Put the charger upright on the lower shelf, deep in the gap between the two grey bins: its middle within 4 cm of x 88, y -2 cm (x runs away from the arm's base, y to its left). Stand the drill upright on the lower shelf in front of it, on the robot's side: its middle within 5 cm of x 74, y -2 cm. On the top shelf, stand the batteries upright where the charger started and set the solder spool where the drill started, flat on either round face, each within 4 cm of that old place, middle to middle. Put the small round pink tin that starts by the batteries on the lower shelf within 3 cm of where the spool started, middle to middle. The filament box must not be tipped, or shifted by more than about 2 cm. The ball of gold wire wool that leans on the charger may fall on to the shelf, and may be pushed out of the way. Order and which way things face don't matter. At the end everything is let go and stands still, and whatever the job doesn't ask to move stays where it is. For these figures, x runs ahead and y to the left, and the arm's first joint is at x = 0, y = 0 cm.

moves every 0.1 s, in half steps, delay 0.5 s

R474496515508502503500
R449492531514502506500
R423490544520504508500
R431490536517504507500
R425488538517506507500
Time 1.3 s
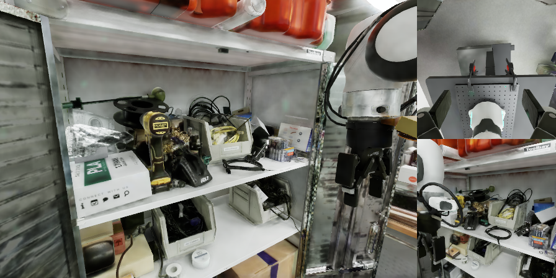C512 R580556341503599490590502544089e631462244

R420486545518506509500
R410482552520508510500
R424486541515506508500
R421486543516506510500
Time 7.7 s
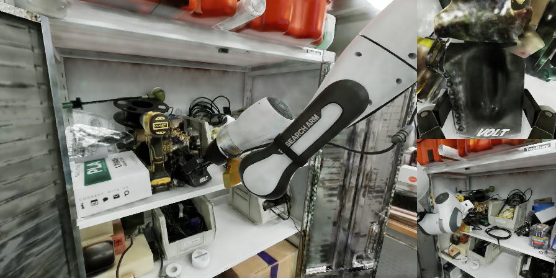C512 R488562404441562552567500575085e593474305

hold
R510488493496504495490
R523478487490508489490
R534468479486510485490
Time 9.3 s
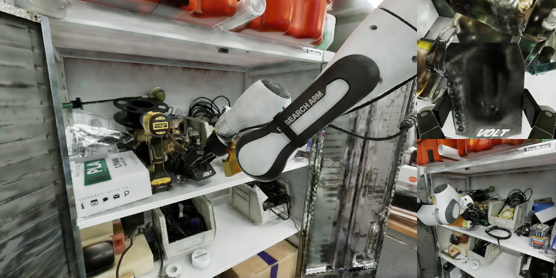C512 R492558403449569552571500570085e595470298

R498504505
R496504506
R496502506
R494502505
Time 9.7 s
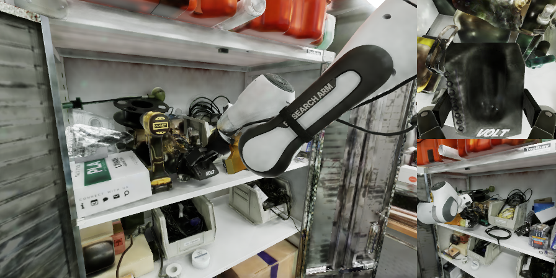C512 R494556401450570552572500569085e597468296

R494502505
R494502505
R494502505
R495502504
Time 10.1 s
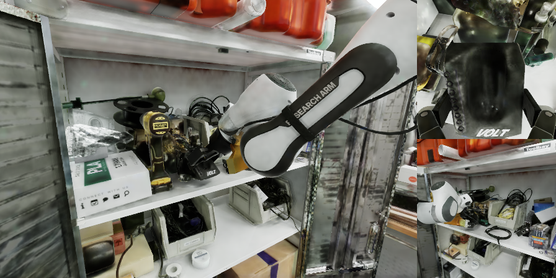C512 R494556401450570551572501569085e597468296

R496502506
R495500507
R495498507
R495496504
R497498504
hold
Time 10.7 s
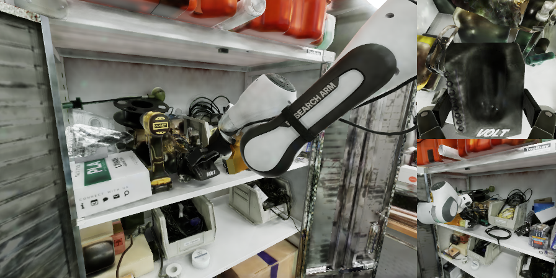C512 R494556401450570551572501569085e597468296

hold
hold
hold
R524498482496504495490
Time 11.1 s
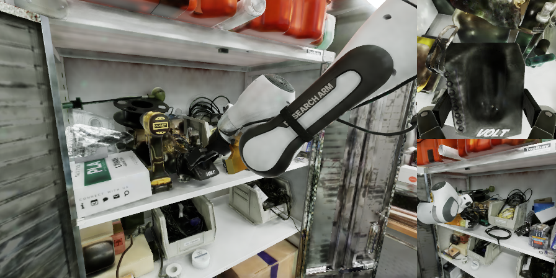C512 R494556401450570551572501569085e597468296

R548498461489510492490
R572496443483514488490
R573494440482514491490
R586488430480518490490
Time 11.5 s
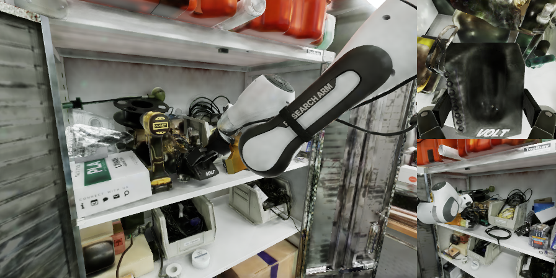C512 R493556401450570551572500569085e597468296

R592490420479518488490
R601494414478518486490
R587494423481516489490
R590502423481516489490
R594512424480518490490
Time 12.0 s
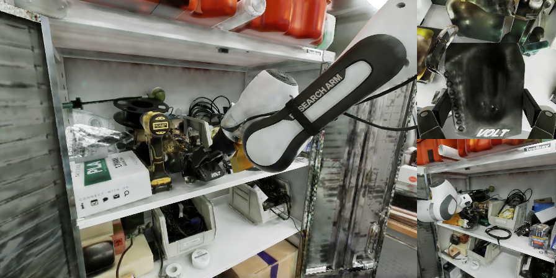C512 R501556397456576548576502565085e601465290

R602520422478518491490
R589516435483516493490
R588530444485514492490
R587546451488514493490
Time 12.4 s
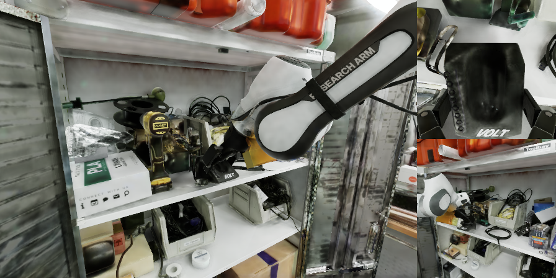C512 R509556390463581545579502562085e605462283

R590562457486514494490
R576554464488512494490
R565558473492510497490
R556564482496506500490
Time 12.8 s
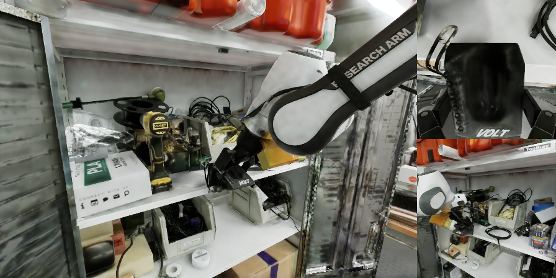C512 R519559383469586540582503557085e609460277

R553576490496506502490
R546568494
R542576500
R539580503
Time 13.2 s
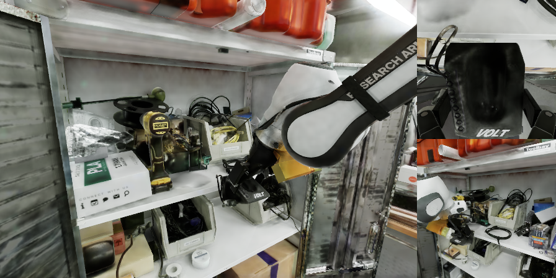C512 R528568379474589536584503554085e610460276

R542588504500502500490
R537574502
R538576504
R538578506
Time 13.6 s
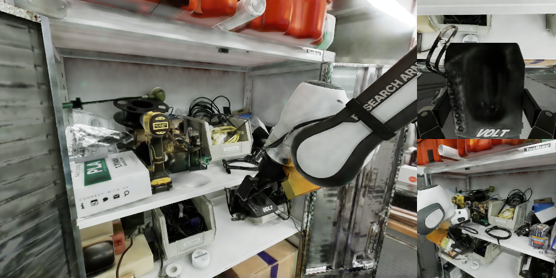C512 R534578379475590535585504552085e609460280

R541586507
R537572502
R536576505
R535578508
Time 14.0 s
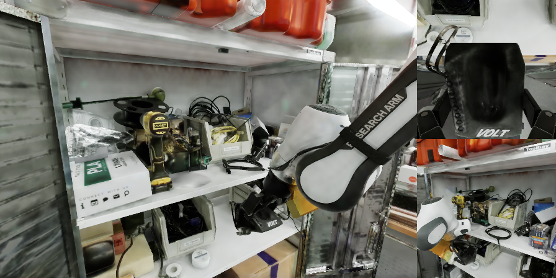C512 R538590380475590535586504552085e606463287

R537584511
R531570509
R528572522
R523572533504500500490
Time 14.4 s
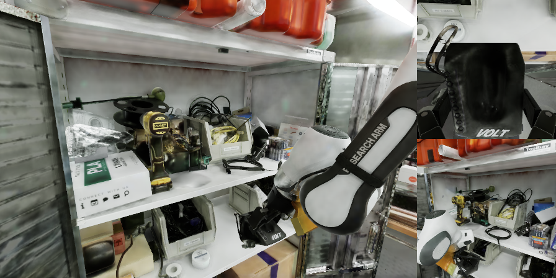C512 R543602382475590535586504551085e602467296

R522578545505500502490
R516566539505500502490
R511566550508500503490
R505560562511502504490
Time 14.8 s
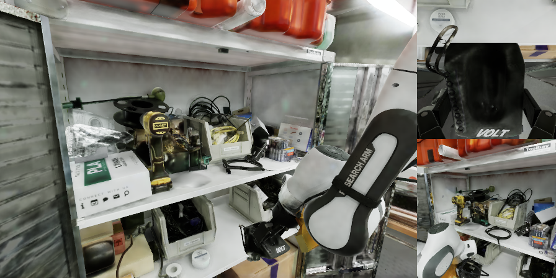C512 R547612383475590535586504551085e599472304

R502562574513504505490
R503550561511502504490
R495544569513504505490
R491536578513504505490
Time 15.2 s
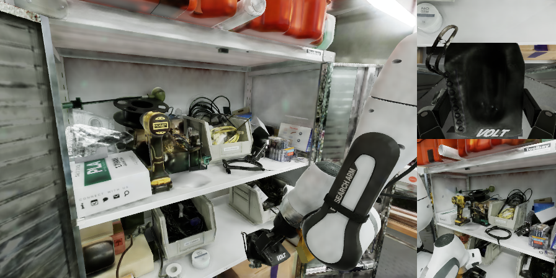C512 R549623390475589538586503551085e596480314

R485530589516506506490
R488524577513506505490
R485518580516508506490
R480512583519508507490
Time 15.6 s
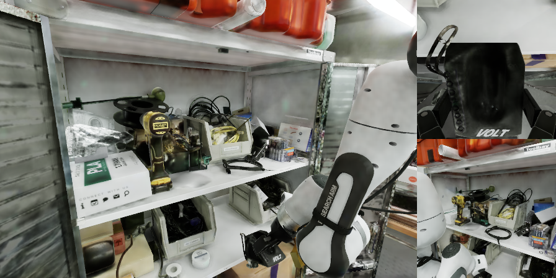C512 R549630398474587542587502550085e593488321

R475508592520508506490
R478506575518506505490e479552521
R474506579516506506490e481554520
R471506583516506506490
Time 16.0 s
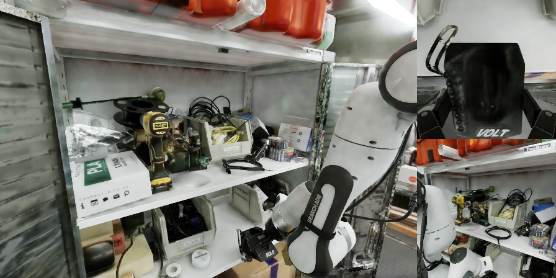C512 R547634411472583549588501548085e590497327

R466504592519506507490
R474502570516504506490
R469506573516504506490
R466508576516502506490
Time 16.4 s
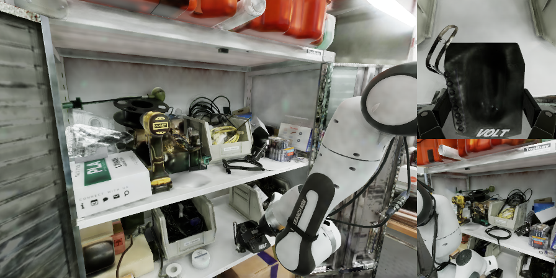C512 R544635421472578555589500545085e587504330

R464506582516502506490
R460508588517502507490
R458510593517502507490
R463512584514502506490
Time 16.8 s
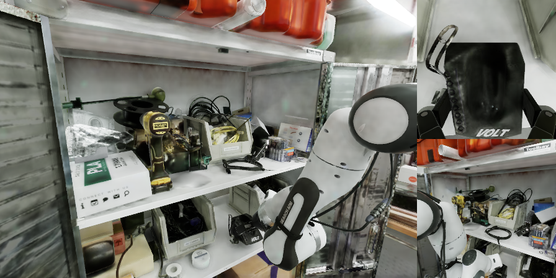C512 R540635432471574561590500544085e586511333

R464514582513502505490
R468516576512502506490
R471514569509502505490
R476512560507502505490
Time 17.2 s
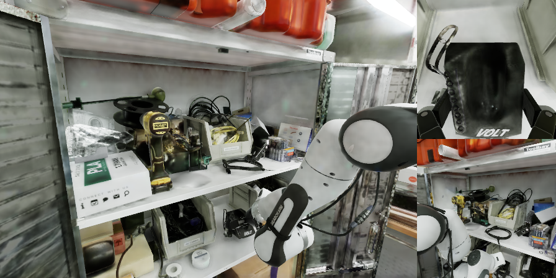C512 R534636444468567566590500544085e584521336

R481510549506502504490
R485514538
R486516531
R488518526
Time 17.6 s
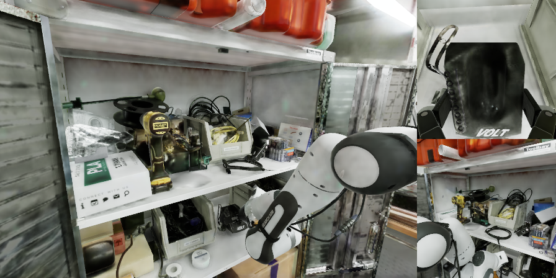C512 R530637453466563570590500544085e583530337

R489518523
R491516522
R492514520
R494514516
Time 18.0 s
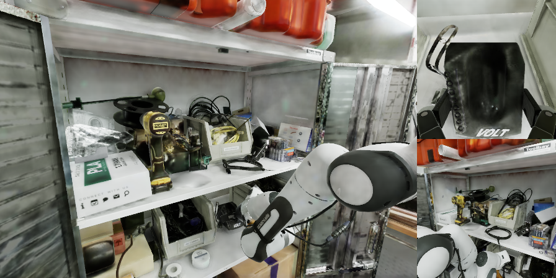C512 R527638458466561571590499544085e583538338

R494512512
R497510508499502503514
R498508505
R498506505
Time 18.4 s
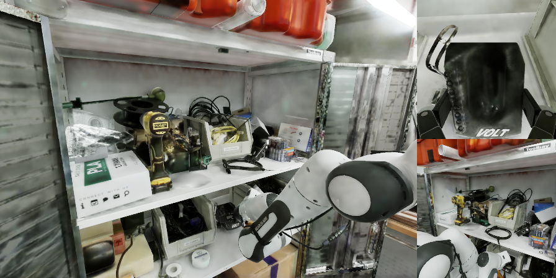C512 R526640460466561572590499544085e583542338

R499506503
R499510498
R500514496
R500514496
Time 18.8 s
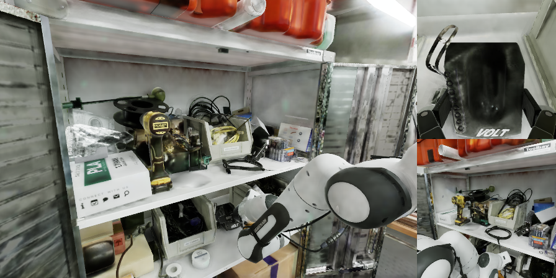C512 R526641462466560572590499544089e584544338

R499508498
hold
hold
hold
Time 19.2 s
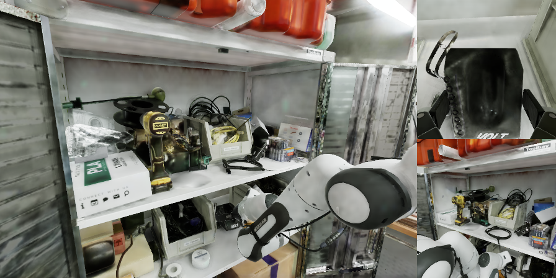C512 R526641462465560572590500543089e584545338

hold
hold
hold
R515496471
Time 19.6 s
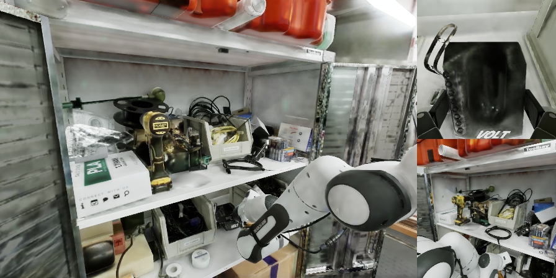C512 R526642462466560572590500543089e584546338

R527492445
R541488420
R550480401496502497500
R544476412494502496500
R545470405488502494500
R547464400485502492500
R550464396482504491500
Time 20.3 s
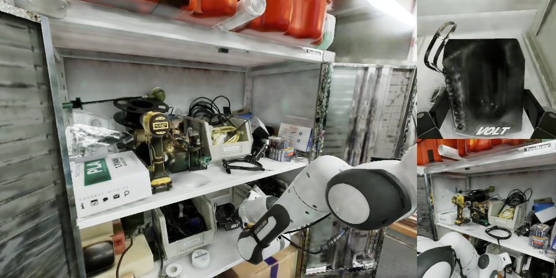C512 R528643458465559572590501543089e584542338

R553462388481504489500
R554460381480502490500
R556460377479502488500
R557458375480500485500
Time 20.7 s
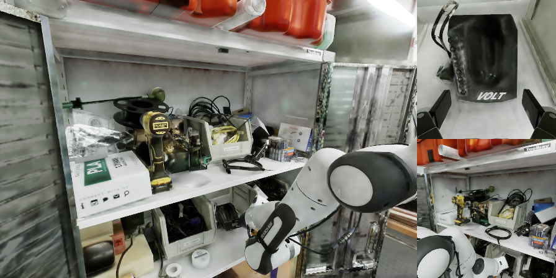C512 R532643449466562571591501542089e583534337

R556456371480496485500
R555456369479494484500
R546460393484494485500
R543456395485490483500
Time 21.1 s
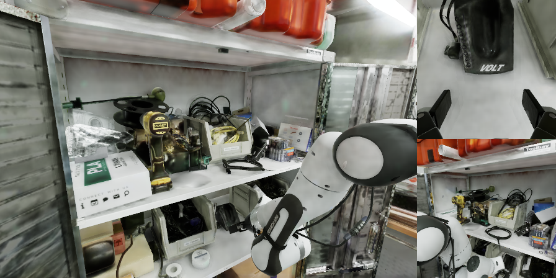C512 R537640438469569565591502541089e583521335

R541454391485486483500
R541452383484484481500
R537454398488484484500
R536436381487482482500
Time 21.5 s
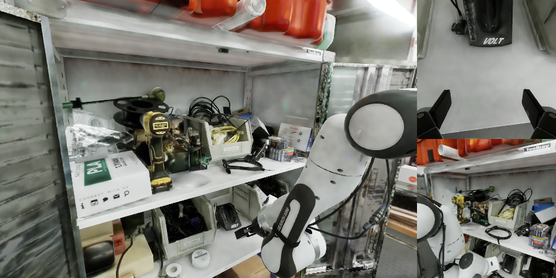C512 R541637424472576559591502541089e584509331

R534420364484478481500
R525396350484476481500
R521408379489480486500
R519394378489480487500
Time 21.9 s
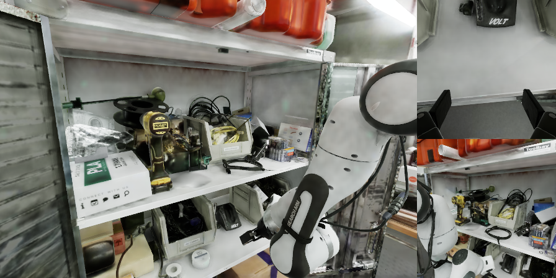C512 R544633411474581552589500545089e586497325

R509382385490482489500
R500366385490482489500
R502390408494486492500
R492378415496488495500
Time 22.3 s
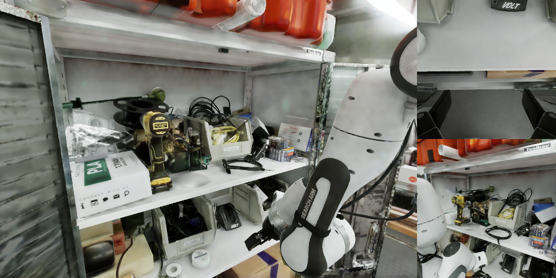C512 R544624397475586545585498552089e589484315

R487374422495490498500
R473360426496492502500
R463348427497494504500
R460342426496494506500
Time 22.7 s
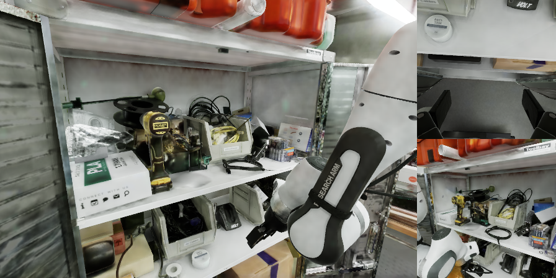C512 R541610387475588540582497558089e594473303

R463344429496496506500
R463346431496496506500
R458348436498496505500
R452350441498496505500
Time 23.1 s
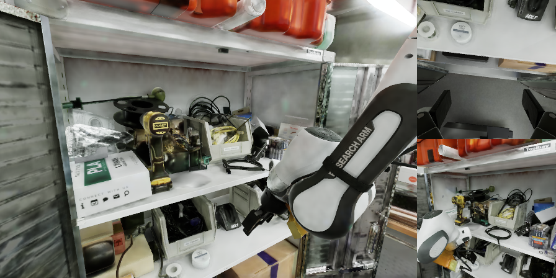C512 R534592380473589537579498562089e602464289

R449352445500496504500
R440358454503498505500
R433364461503500507500
R418374477509502509500
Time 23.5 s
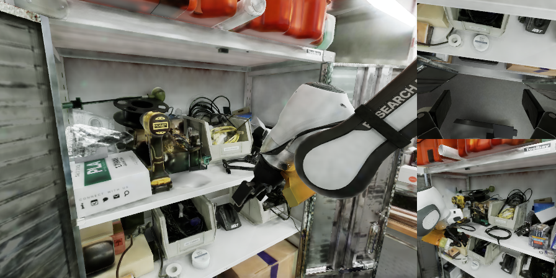C512 R525570372469588535577502563089e613460276

R405384492513506509500
R408412507516508510500
R411436518517510507500
R417456531517512507500
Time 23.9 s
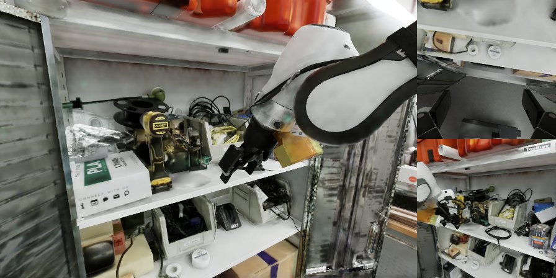C512 R515547366465587535576504565089e620458269

R439474534516510506500
R435480540517510507500
R427480546520512510500
R419478548524512513500
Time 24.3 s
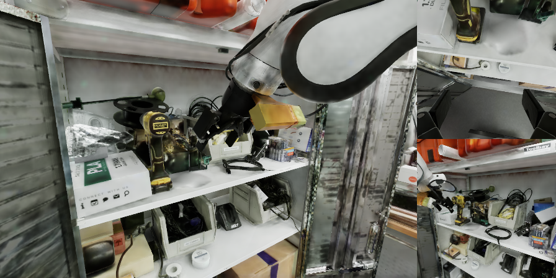C512 R499529364460581543577504563089e618458268

R426484540519510511500
R431488537517508512500
R438490537516506510500
R445490533516504510500
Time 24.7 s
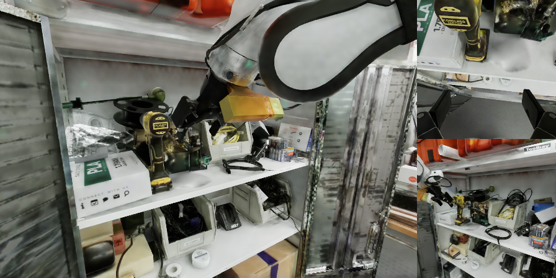C512 R491526367461577550580502560089e612459271

R451494528513504509500
R458496523511502508500
R464496517510502506500
R468496516510500506500
